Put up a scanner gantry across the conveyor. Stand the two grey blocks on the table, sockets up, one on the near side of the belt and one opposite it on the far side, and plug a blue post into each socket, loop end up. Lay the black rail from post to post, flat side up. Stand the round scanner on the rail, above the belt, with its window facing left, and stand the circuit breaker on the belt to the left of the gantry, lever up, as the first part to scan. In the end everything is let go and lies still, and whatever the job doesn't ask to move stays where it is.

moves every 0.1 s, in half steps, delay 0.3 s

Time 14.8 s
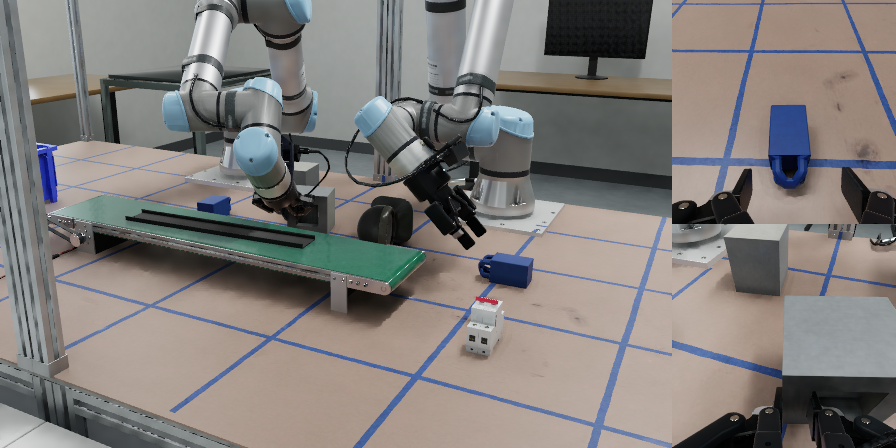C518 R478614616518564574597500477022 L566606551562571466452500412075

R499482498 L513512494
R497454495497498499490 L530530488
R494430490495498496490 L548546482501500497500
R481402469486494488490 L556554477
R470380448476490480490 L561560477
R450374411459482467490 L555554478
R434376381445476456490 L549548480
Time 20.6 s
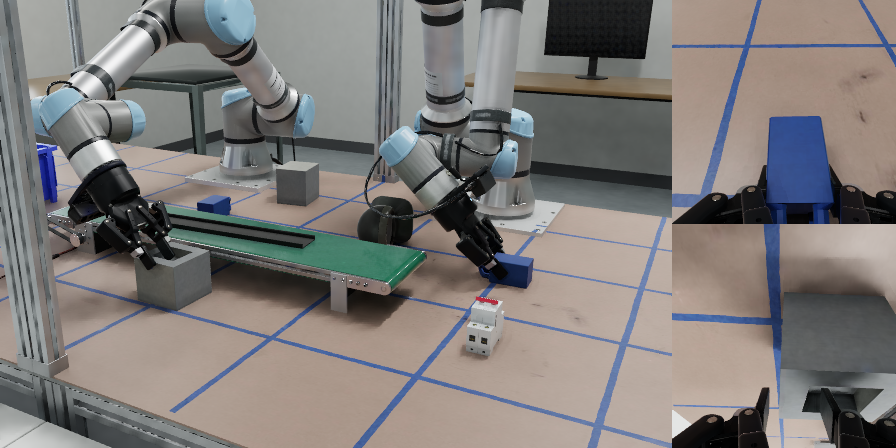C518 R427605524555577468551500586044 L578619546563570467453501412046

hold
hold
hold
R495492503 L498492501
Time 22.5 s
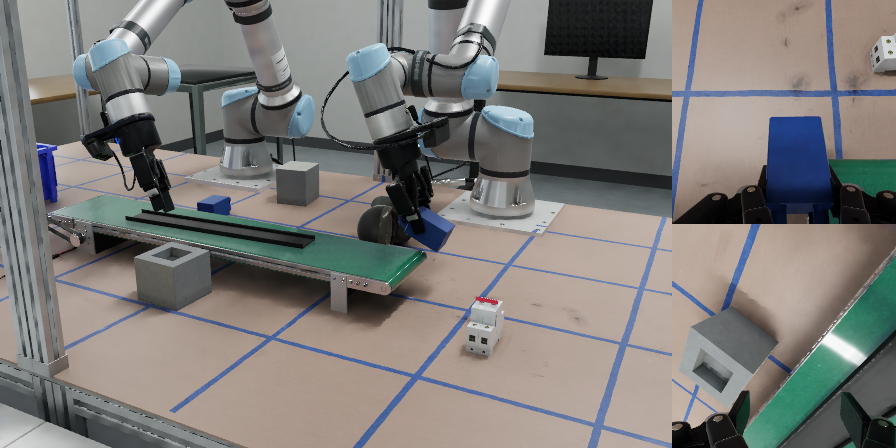C518 R421595569529591470490534593074 L532594542527595487451502413046

R503486723495406576500 L265460484535500561490
R503486721498406574500 L265466484533500562490
R504488702503414566500 L264474482533500562490
R503488681504424561500 L263480483533502562490
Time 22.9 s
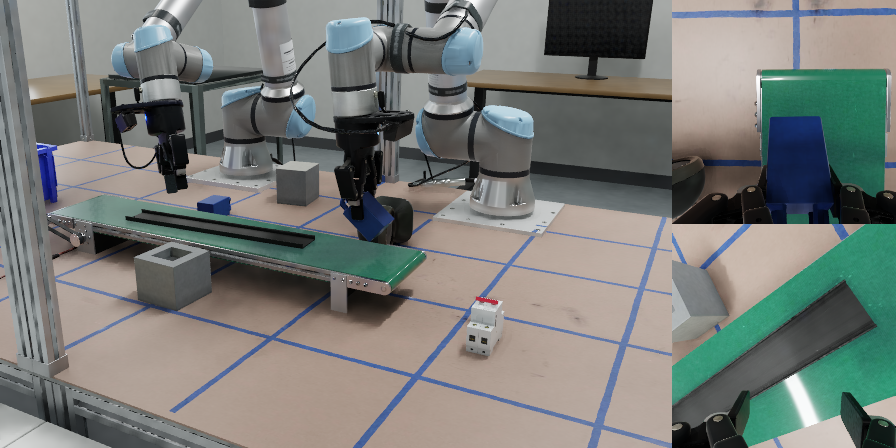C518 R421593592513595471451532581074 L508589541505600499451502413046

R502492642506440548500 L263488483533502562490
R501494609506454536500 L263496483535502561490
R501496570506470525500 L265506484535502561490
R500496542502482515500 L267516483535500561490
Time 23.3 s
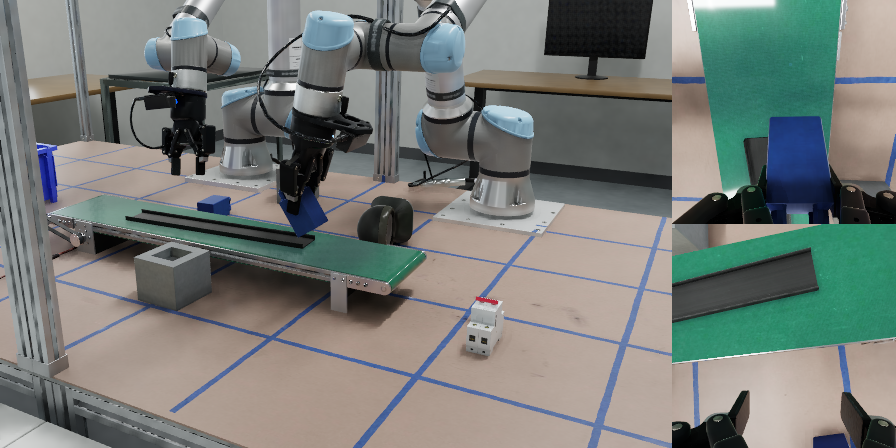C518 R422592617496596473419513557074 L480585538480597513451501413046

R500498523502490508500 L289522484532500556490
R500498512 L308526486526500550490
R500498504 L350524488521500539490
L385522493516500530490
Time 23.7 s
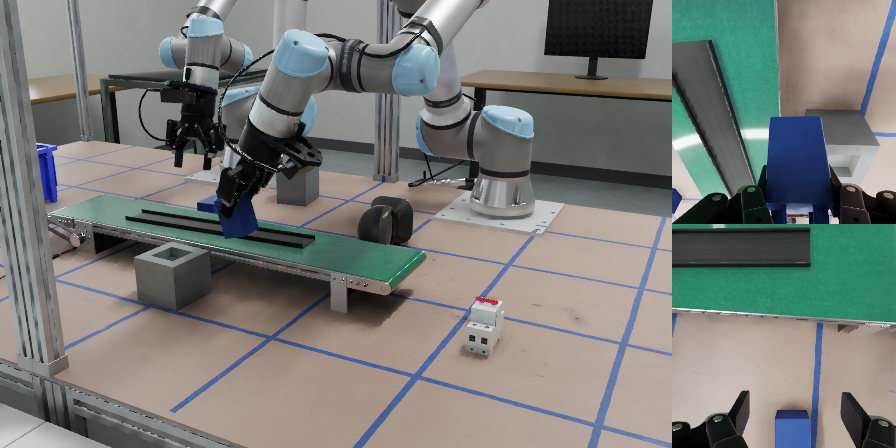C518 R422591628488596473410501544074 L449586536454584528450501414046

L425516496510500520490
L454510498506500513490
L476506498502500508490
L487502498
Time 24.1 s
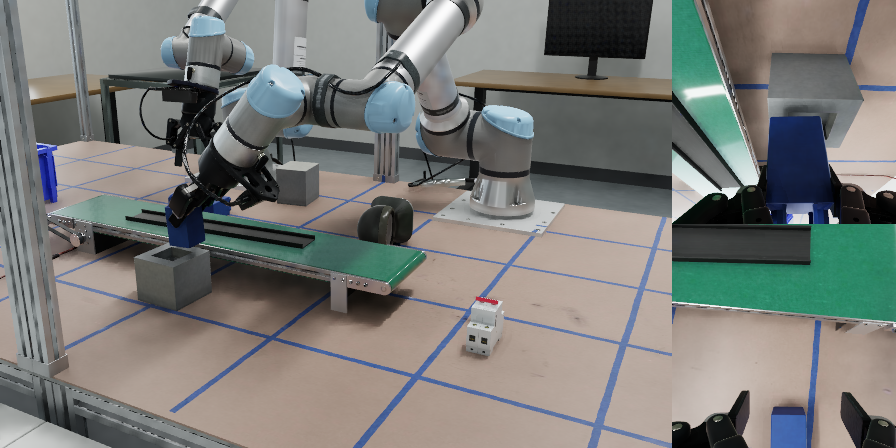C518 R422591628488596474410500543074 L431589535441573535450501414046

L493502500
L496502500
hold
hold
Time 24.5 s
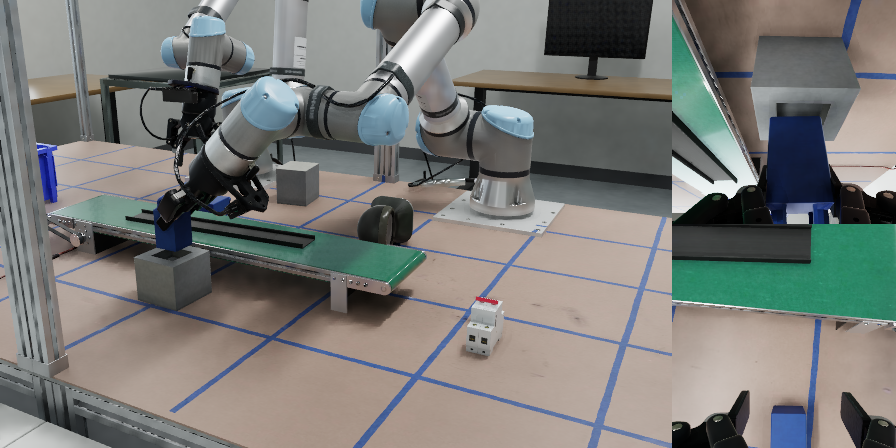C518 R422591628488596474410500543074 L429589535439571536450500414046

hold
hold
hold
L501502497499502498490
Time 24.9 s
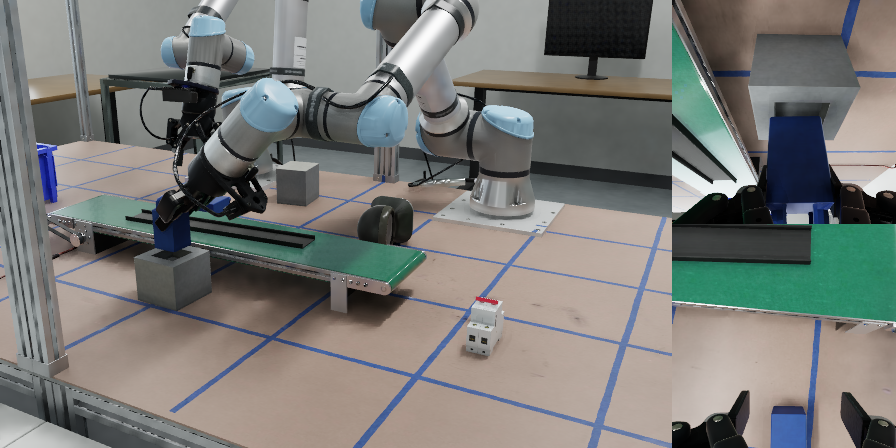C518 R422591628488596474410500543074 L428590535439570536450500414046

L500504493499504498490
L499512491499508498490
L500518488499508498490
L499524491500506500490
L501526495
L502524496
L502522496
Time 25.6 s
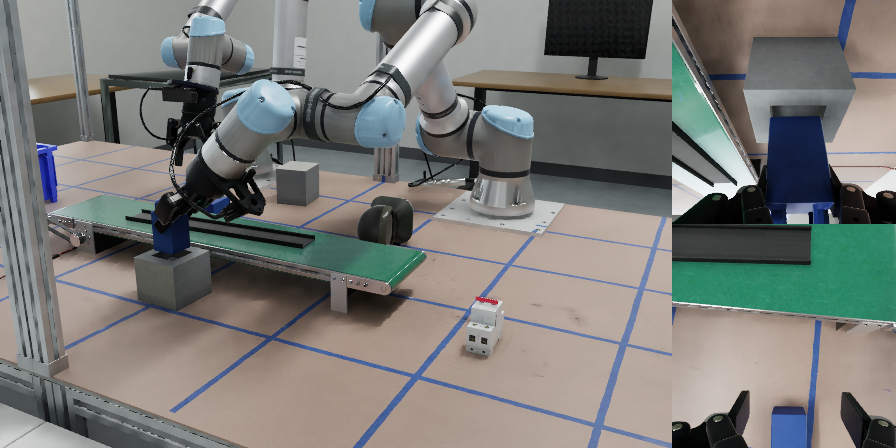C518 R422591628488596474410500543074 L428591534440571537448500415046

L501514497
L502512499
L502506499
L502504499
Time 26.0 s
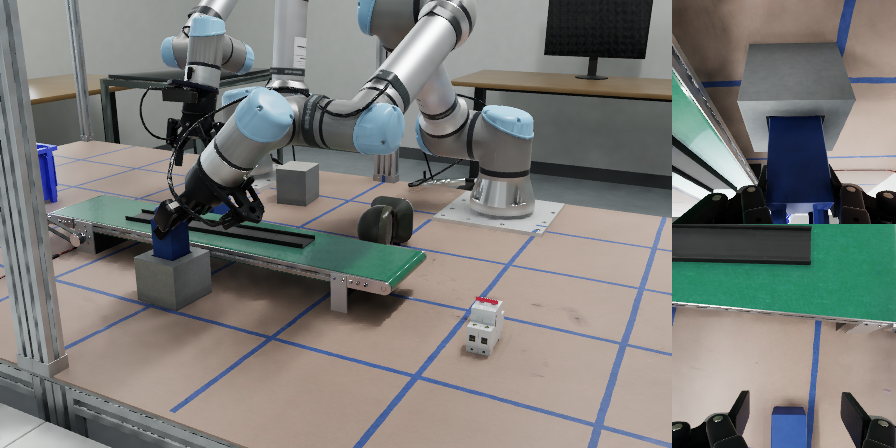C518 R422591628488596474410500543074 L428594533440571537447500415046

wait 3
L502506499
L502512499
L500516500
L500518500
L500514500500500500529
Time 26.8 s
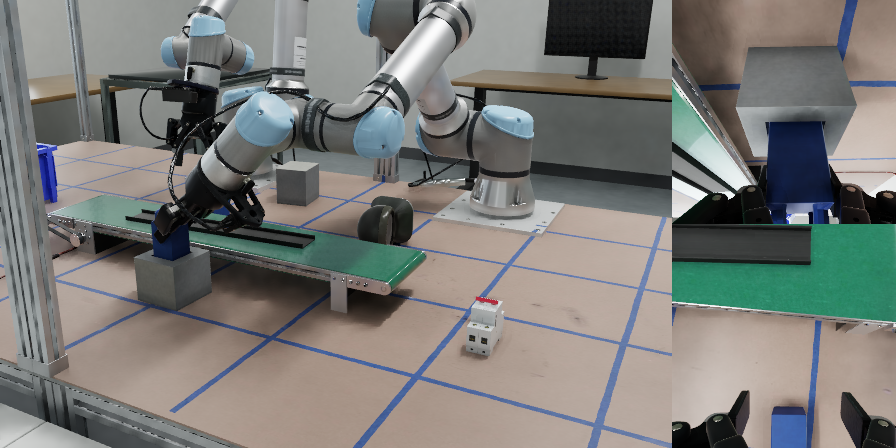C518 R422591628488596474410500543074 L428595533440571538447500415046

L500510500500500500529
L500506500500500500529
L500504500500500500529
L500502500500502500525
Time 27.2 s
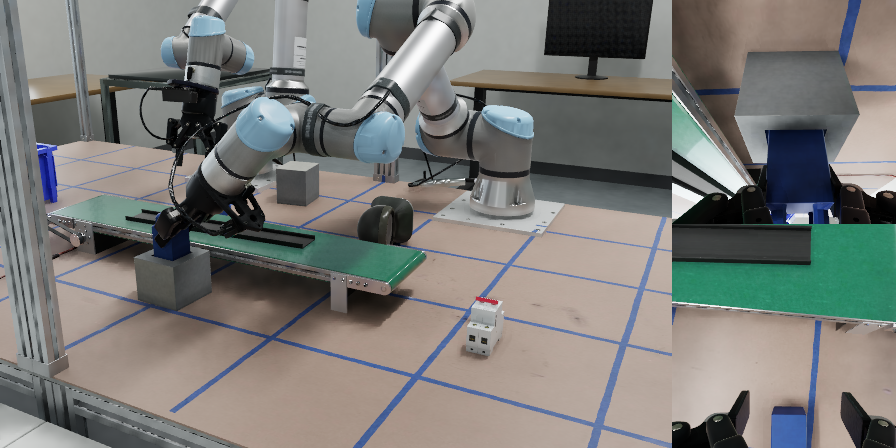C518 R422591628488596474410500543074 L428597533440571538447500415046

L500500500500502500510
hold
hold
hold
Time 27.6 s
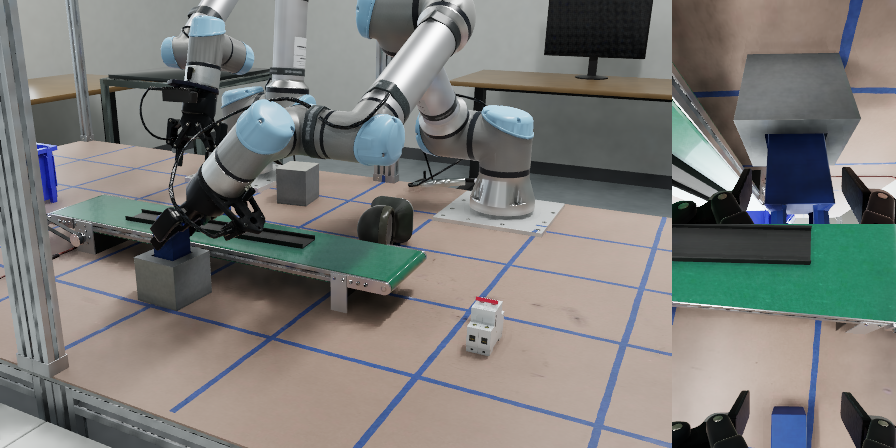C518 R422591628488596474410500543074 L428597533440571538446500416075

hold
hold
hold
hold
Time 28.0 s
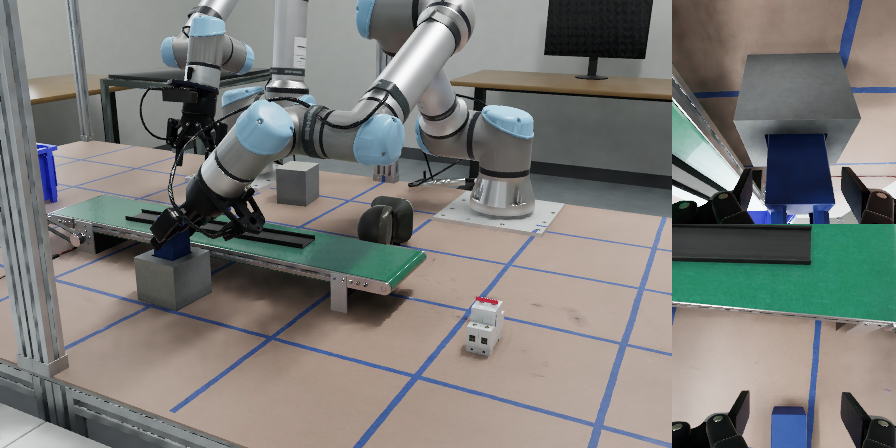C518 R422591628488596474410500543074 L428597533441571538446500416075

R497490495 L505494497
R494480490 L510488494
R483454473 L525470487
R474428457 L540452480499498498500
R464392437 L552436497496498493500
R455366422 L561428512494498487500
R448342410 L561434559490498476470
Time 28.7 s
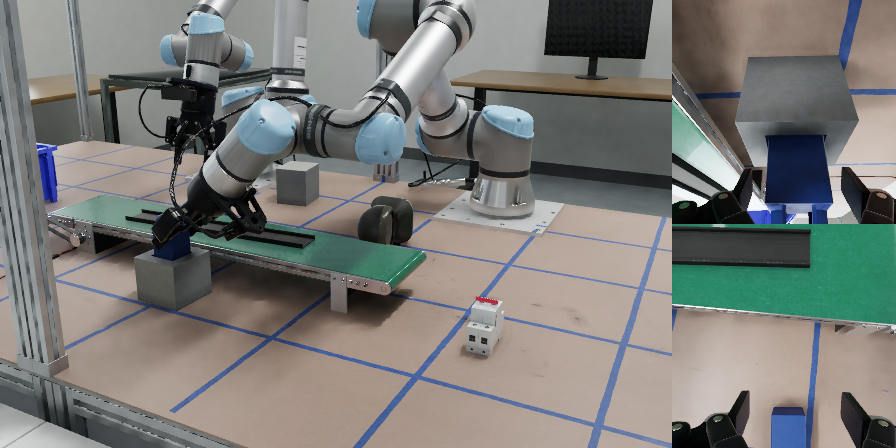C518 R421588627488596474410500543074 L430596532441571538446500416075

R444330401 L558442598485498467470
R442322397 L549458646481498458470
R441318395 L543470682477498451490
R441318395 L538484704474496446482
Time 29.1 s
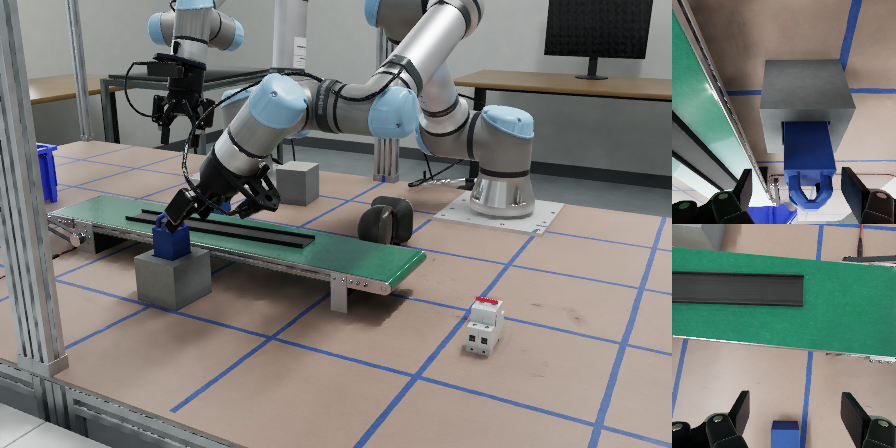C518 R416575619488596474410500543074 L436589534444574536447501415075

R441318395 L537492719472496442500
R445336407 L538498723471494441500
R451352415 L537502726471494441500
R462384434 L537506726469494442500
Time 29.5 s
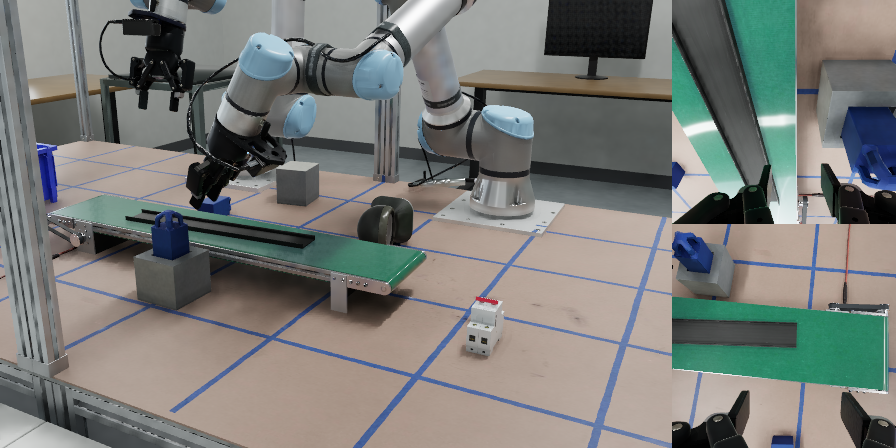C518 R408551605488596474410500543074 L441585557462588528448505415044

R471412449 L537510726469494442500
R482442467 L537514726469496442500
R489466478 L537516726467496443500
R493482488 L537520726467496443500
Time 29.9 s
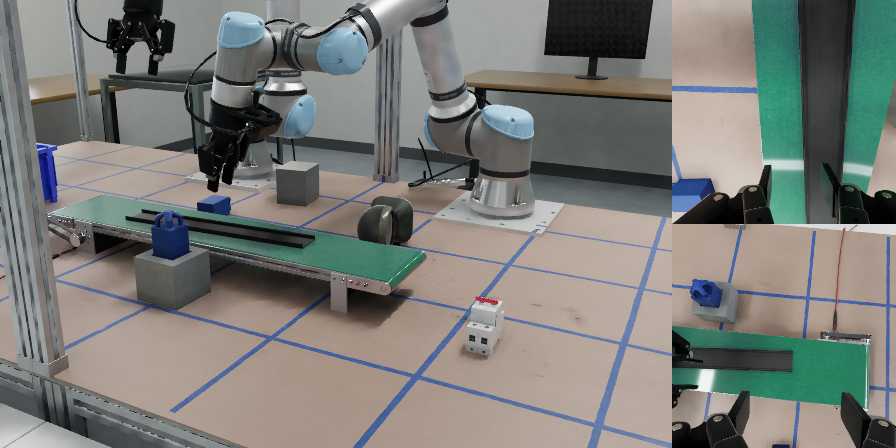C518 R403534595488596474410500543074 L445586584485598516452507413044

R496490493 L537522726467496443500
R498496497 L536526724468496444500
L536532724467496443500
L535536722466496444500
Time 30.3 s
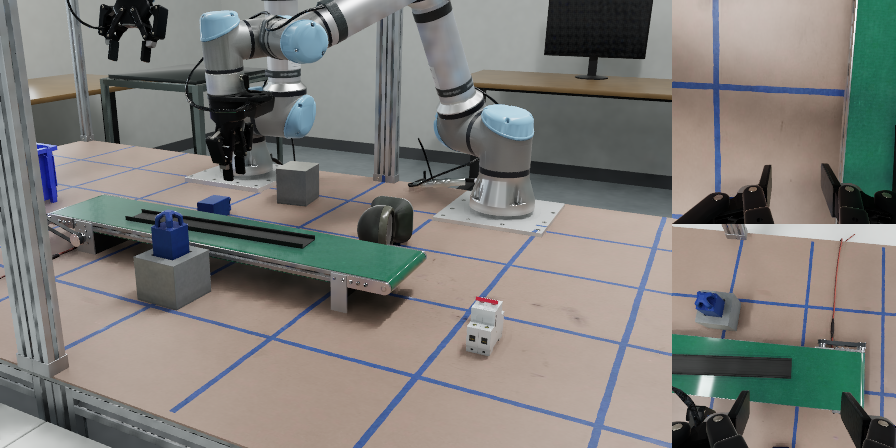C518 R401530593488596474410500543074 L449588611509599504455508411044

L533538723466496444500
L534542721467496445500
L533546719467496445500
L531546701468496452500
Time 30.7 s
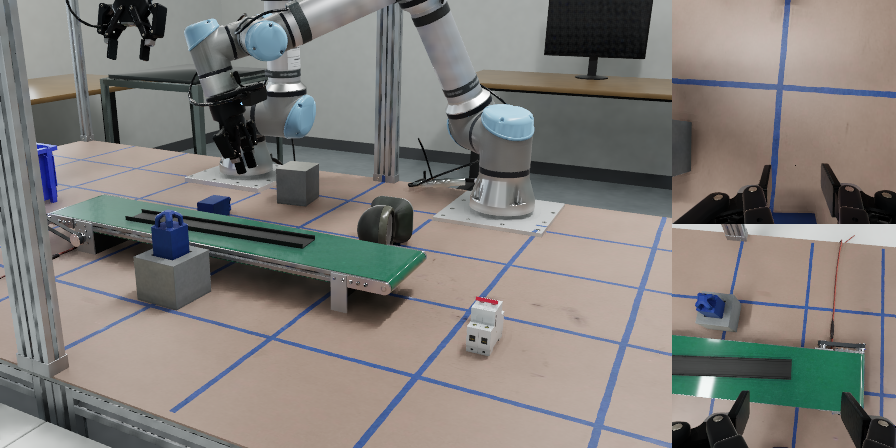C518 R401529593488596474410500543074 L453592638533594492459506409044

L529546682470498455500
L522538644476498465500
L518530611482500474500
L512520573490500483500
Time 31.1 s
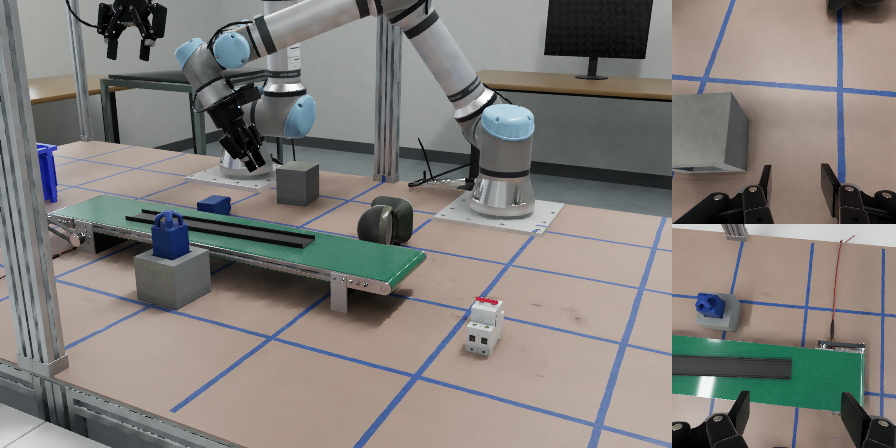C518 R401529593488596474410500543074 L457597660551584482461504408044

L508512544494500490500
L506506525497500495500
L503504512
L501502506
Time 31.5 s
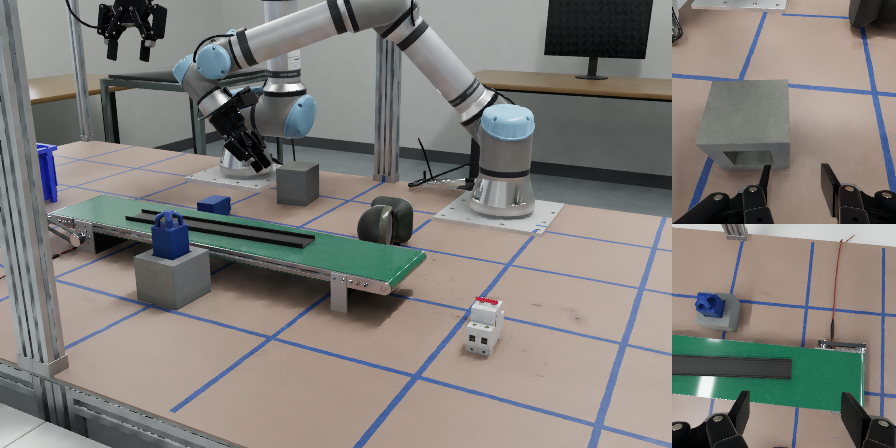C518 R401530593488596474410500543074 L459601675561576476462501407044

hold
hold
hold
hold
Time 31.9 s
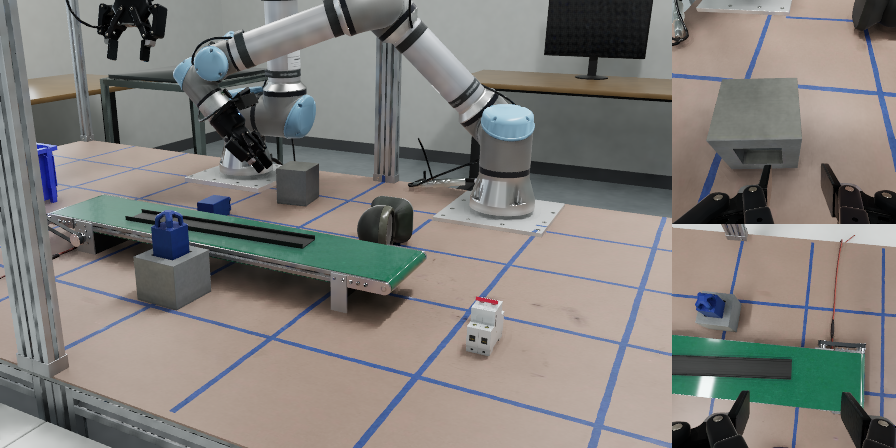C518 R401530593488596474410500543074 L459602677562574475462500407044

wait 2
R505490509 L505506497
R511482519 L510512496
R526462547 L523530491
R540442569 L535544488
R552430590 L540548485
R561420603 L543552483
R555430593 L539546483
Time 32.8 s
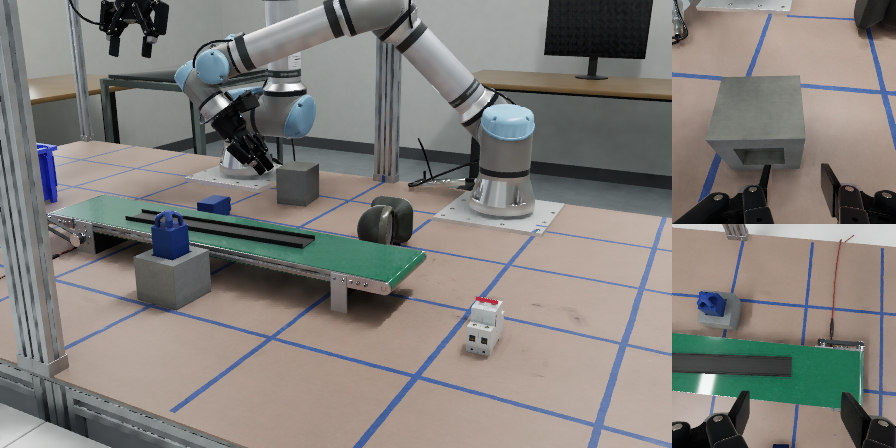C518 R402527595488596474410500543074 L461604677562574475462500407044

R546442580 L535540484
R531462554 L527530486
R520478532 L520520490
R510490517 L512512493
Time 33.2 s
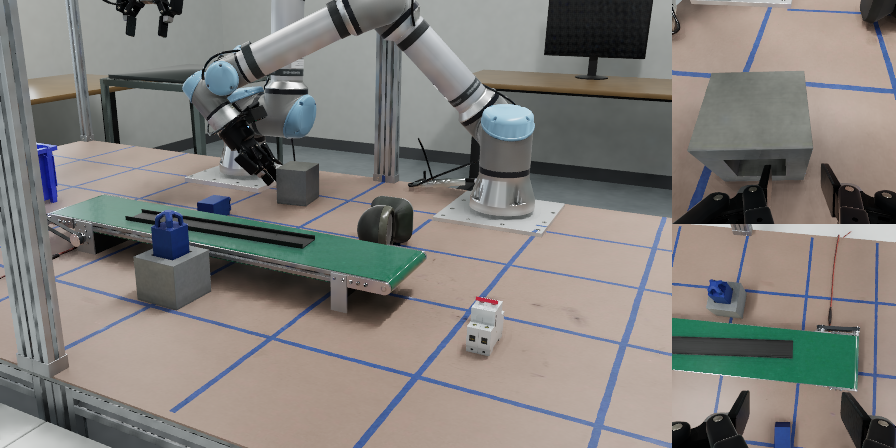C518 R409518606488596474410500543074 L465610675562574475462500407044

R505496509 L507504496
R503500505 L504500495500498500460
L502498496500498500460
L501498497500498500460
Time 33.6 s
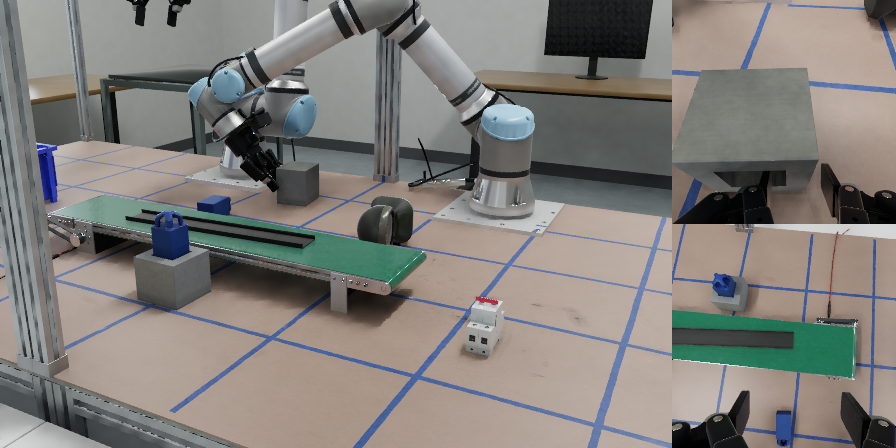C518 R412515611488596474410500543074 L468613674562574475462500407044

hold
L500498500500500500468
L500500500500500500479
L500500500500500500479
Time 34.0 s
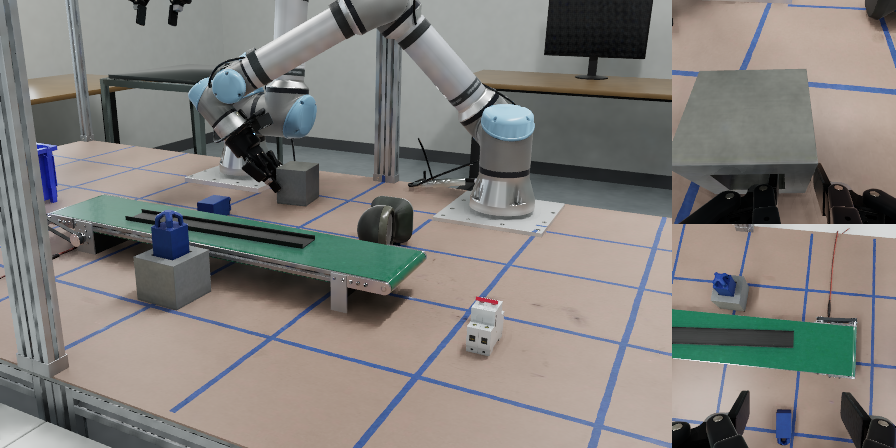C518 R412514611488596474410500543074 L469614674562574475463500407027

L500500500500500500479
hold
L500492500
L500484500
L498472489510506501490
L495460477519510500490
L493454450542522500490
